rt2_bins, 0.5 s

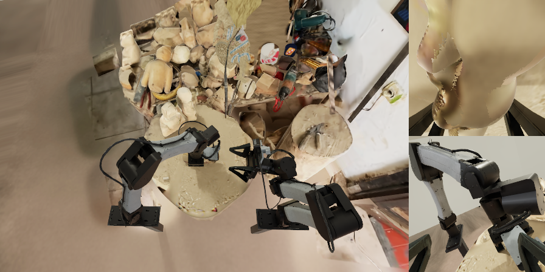R 184 -85 225, 13 98 12, 92 -8 -38, 97. L 260 64 38, 13 7 -99, -99 -5 -13, 62. Camera -123 21 995, 46 0 -89, 2 -100 1

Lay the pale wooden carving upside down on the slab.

0 128 128 128 128 129 128 1 128 128 128 129 127 128 123
